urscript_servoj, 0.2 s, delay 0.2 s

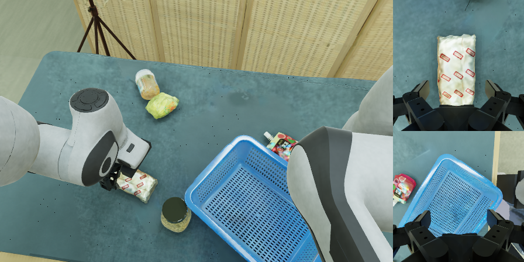R joints -1 -41 1 -154 -1 113 45, 328 -254 310, 0 -3 -100, -100 -1 0, 85. L joints -5 4 -2 -154 0 158 56, 406 201 78, -1 0 -100, -95 31 1, 85. Camera 100 -41 857, 51 7 -86, 14 -99 0
servoj([-0.0140, -0.7101, 0.0172, -2.6931, -0.0169, 1.9805, 0.7774]) # right
rq_move(0) # right
servoj([-0.0841, 0.0674, -0.0284, -2.6932, 0.0076, 2.7523, 0.9747]) # left
rq_move(0) # left

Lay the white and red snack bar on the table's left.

servoj([-0.0837, 0.1121, -0.0257, -2.6854, 0.0182, 2.7925, 0.9684]) # left
